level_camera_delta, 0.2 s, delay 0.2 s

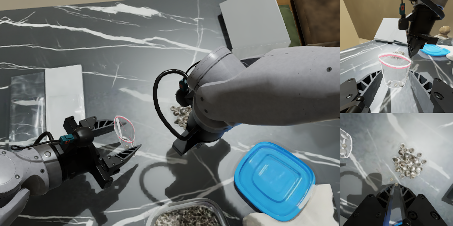R 55 847 362, -9 99 10, 73 0 69, 7. L -76 819 353, 76 40 51, 56 0 -83, 51. Camera 859, 0 90 44, 100 0 0

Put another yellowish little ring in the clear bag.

R492479498503495503497 L500500500500500500494
